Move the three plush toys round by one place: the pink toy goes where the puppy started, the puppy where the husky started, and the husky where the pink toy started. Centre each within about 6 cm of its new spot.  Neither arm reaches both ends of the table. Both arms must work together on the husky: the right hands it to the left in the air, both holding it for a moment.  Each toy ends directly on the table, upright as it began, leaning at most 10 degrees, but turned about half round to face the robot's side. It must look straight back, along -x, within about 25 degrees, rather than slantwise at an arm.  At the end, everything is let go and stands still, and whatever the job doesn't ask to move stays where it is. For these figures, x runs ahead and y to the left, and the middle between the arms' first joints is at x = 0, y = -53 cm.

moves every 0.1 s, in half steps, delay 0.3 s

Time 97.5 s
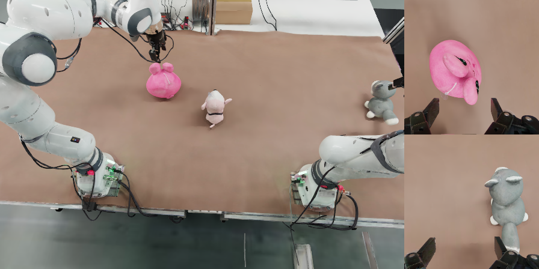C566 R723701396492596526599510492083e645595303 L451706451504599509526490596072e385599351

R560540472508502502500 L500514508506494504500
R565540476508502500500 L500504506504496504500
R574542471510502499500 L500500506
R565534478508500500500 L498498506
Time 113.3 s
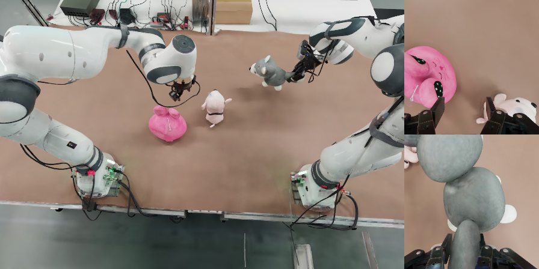C566 R617731438459591500534516593038e633601342 L480708396494598517567491574058e387596331

R422524543496480502490 L575498576509502517500
R413522545496478500490 L581496581511502519500
R426524541496482500490 L572498568511500515500
R422524541496482500490 L575502572511500515500
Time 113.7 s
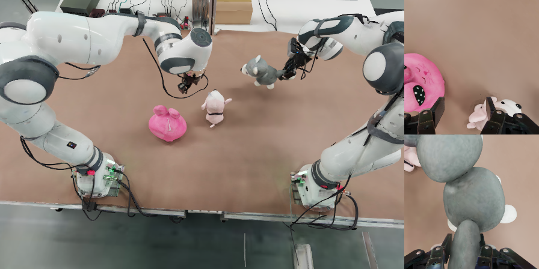C566 R606731442459591496524516596038e631603346 L488706405488597520570494571058e394599343

R418526541496480502490 L573504578513500517500
R409524544496478502490 L578502587515502519500
R424524539496482502490 L567504576513500515500
R420526539496482502490 L569508578513500515500
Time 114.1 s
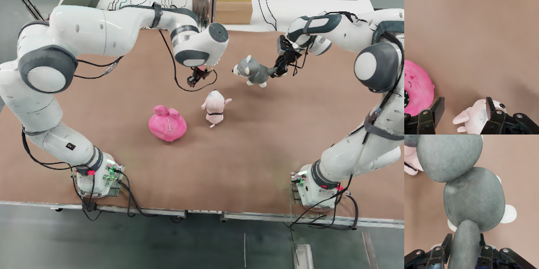C566 R595731446460591491514516598038e627606350 L497704412483596523574497568058e402605354

R416526539496482502490 L569508582515502517500
R406526540496480502490 L572502590515504519500
R420526535496484502490 L563504574513502517500
R416526535496482502490 L548510557511500513500
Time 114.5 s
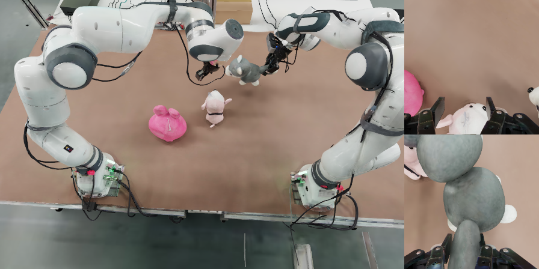C566 R584731449461591487504516599038e624609355 L505703420478594527575499566058e411613361

R414528535494480502490 L531514544511498509500
R404526538494478502490 L518512537510498507500
R418526535496484504490 L508508534510498507500
R414528535496484504490 L504504530510498507500
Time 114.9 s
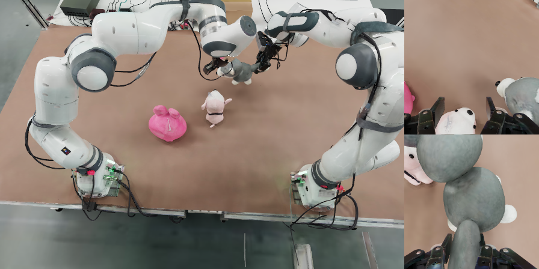C566 R573731452463592484495516599038e620613359 L513702427475592529577501564058e419621364

R410530534496482504490 L502504528511498509500
R406528534494480504490 L502506526511498509500
R416526531494484504490 L503508524511498509500
R424528529494486504490 L503510524510498507500
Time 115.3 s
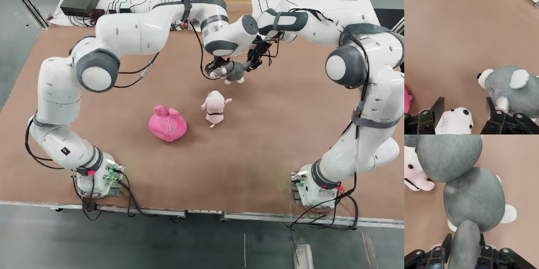C566 R561731455465592480486516598038e616618364 L514702428475592529577500564058e421623365

R435528526496488504490 L503512524510498507500
R441528524496490504490 L503512524510498507500
R447526521496492504490 L503512524510498507500
R453526517494492504490 L503512524510498507500
